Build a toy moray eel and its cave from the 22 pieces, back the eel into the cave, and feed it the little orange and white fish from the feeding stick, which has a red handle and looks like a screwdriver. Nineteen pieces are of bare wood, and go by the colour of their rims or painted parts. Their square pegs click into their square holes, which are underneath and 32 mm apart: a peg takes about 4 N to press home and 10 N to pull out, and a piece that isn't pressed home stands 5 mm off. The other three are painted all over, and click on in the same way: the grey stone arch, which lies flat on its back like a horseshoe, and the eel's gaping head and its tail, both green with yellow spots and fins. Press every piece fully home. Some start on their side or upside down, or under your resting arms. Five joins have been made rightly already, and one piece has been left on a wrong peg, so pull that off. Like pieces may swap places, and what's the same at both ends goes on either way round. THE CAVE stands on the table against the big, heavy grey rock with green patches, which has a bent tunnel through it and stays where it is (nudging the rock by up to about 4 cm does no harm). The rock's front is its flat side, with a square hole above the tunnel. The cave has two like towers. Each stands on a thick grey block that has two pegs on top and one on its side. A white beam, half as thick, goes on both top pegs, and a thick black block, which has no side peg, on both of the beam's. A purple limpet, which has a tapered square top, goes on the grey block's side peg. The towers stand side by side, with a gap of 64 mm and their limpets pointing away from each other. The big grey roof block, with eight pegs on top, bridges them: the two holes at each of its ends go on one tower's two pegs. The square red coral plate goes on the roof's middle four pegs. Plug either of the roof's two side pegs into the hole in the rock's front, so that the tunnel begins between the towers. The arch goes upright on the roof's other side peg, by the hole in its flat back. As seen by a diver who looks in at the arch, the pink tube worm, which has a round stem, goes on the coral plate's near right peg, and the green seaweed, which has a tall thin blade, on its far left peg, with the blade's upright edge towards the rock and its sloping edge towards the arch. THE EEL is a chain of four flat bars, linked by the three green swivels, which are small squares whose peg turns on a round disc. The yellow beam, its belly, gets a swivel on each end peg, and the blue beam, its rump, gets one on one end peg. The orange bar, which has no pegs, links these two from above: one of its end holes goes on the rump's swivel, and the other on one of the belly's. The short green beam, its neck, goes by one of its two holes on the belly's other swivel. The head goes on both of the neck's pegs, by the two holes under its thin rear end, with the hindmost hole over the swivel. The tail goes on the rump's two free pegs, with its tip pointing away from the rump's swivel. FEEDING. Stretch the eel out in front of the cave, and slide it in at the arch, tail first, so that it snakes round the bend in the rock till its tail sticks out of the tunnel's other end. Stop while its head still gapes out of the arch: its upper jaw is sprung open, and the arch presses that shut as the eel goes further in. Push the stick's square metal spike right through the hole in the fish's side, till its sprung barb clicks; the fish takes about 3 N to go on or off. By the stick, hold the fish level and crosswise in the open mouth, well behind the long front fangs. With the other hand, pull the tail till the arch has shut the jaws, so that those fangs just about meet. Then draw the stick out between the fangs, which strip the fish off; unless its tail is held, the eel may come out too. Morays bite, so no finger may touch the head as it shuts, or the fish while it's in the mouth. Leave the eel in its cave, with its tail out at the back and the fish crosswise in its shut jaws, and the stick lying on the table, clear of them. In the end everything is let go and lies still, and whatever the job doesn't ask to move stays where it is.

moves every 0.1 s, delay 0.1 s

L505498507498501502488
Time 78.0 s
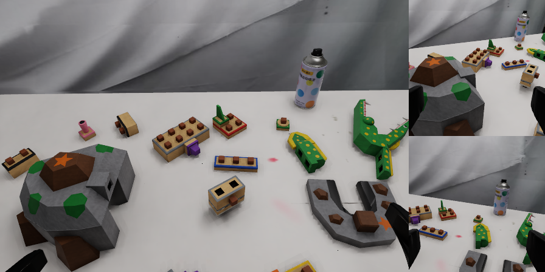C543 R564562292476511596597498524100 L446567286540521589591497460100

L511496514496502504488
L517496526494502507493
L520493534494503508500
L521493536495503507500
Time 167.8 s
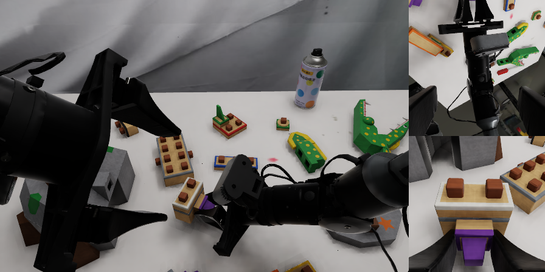C543 R498605317420552531537502593031 L493547292557576530515454587075

R493495499503495504490
R494496501503497504490
R495498502503498504490
R496497503502499504490
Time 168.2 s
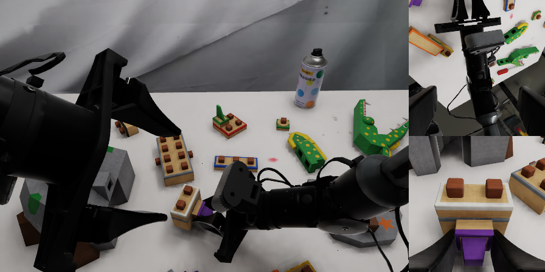C543 R497607315419552527532501595031 L493547292557576530515454587075

R496494504502499504490
R496491504502499504490
R496489504502500505490
R496489504502500505490
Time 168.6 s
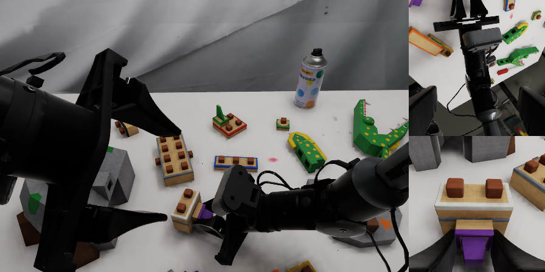C543 R497608315419552527532501595031 L493547292557576530515454587075

R495489503502499504490
R497492503502500503490
R498495502
R499496501
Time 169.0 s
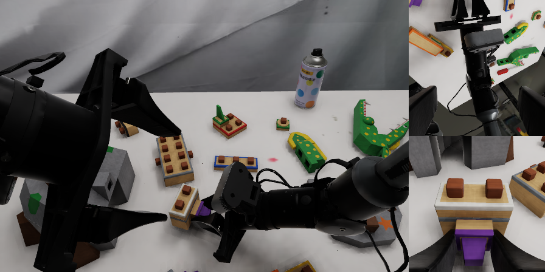C543 R496607316418549528532500595031 L493547292557576530515454587075

R499498501
hold
hold
hold
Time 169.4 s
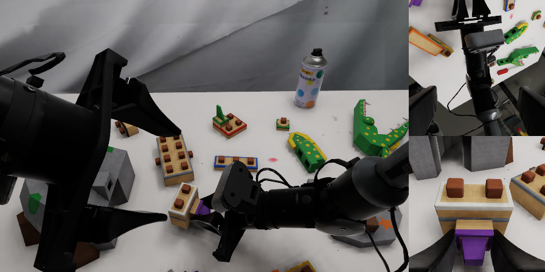C543 R496606316417549528532500595031 L493547292557576530515454587075

hold
hold
R500503500
R500506500
R499508500
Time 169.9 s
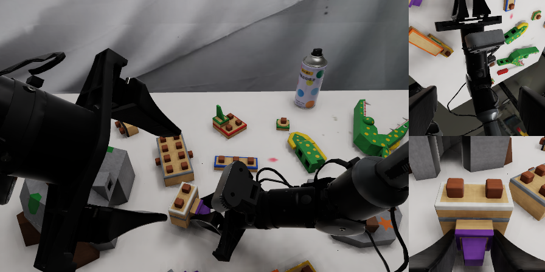C543 R496606316417549528532500595031 L493547292557576530515454587075

R500510499
R500510499
R499509499
R500509500
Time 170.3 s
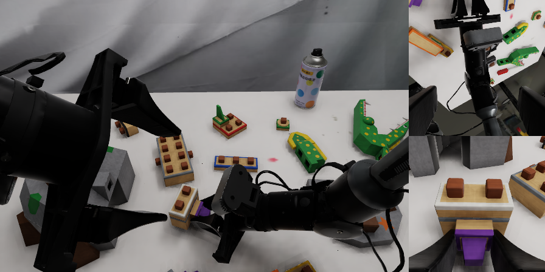C543 R496608316417548529532499595031 L493547292557576530515454587075

R499508499
R500506499
R500505499
R500504499
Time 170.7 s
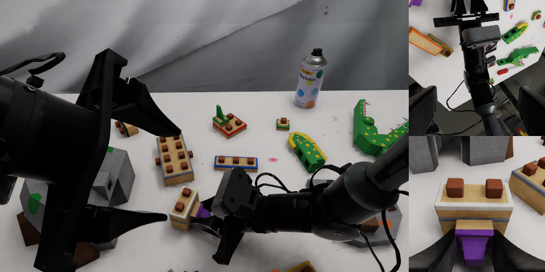C543 R496610316417548529532499595031 L493547292557576530515454587075

R500503499
R500503499
R500503499
R500503499
R500502499
hold
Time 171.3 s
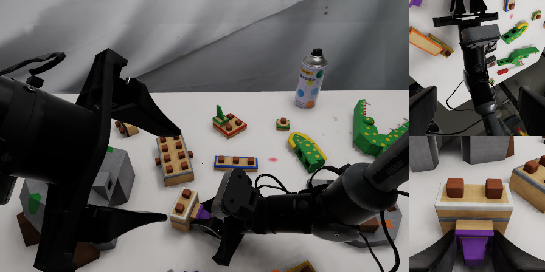C543 R496610316417549528532500595031 L493547292557576530515454587075

hold
hold
R500500500500500501514
R500500500500500501514
R500500500500500500509
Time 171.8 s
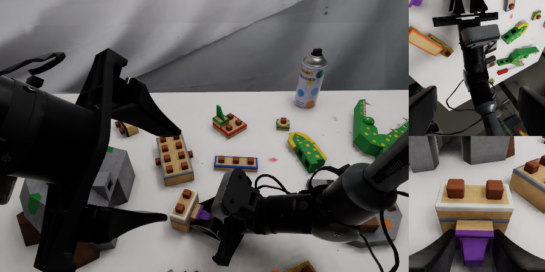C543 R496610316417548528532500595039 L493547292557576530515454587075

R501502500
R502502500
R501502500
R501502500
R501502500
R501502500
hold
